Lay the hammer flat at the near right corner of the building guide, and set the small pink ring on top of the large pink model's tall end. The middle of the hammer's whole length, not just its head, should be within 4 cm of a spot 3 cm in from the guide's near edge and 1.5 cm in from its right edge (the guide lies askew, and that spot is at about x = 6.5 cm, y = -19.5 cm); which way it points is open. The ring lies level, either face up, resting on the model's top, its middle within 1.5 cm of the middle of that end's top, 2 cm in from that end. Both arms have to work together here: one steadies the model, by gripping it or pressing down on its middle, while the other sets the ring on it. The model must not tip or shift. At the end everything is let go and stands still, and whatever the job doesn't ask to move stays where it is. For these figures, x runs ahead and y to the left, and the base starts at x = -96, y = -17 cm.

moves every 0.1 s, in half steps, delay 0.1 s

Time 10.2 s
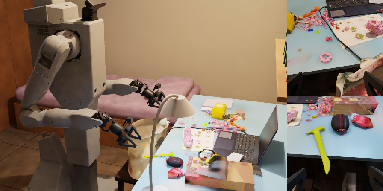C520 R493706627584550479475500403089e346693673 L535699739577545455447507416089e393692800 E500540

R530484503501490516500 L545488504518536509500
R532482502499490515500 L548492506520538508500e624474599
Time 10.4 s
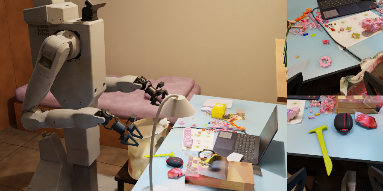C520 R496706627581556482479499402089e350694669 L538698739570550448437509423089e402692809 E500540

R533484504499488515492 L552492506520538508495e630464599
R532490502501488516492 L552496506520540508495e636454597
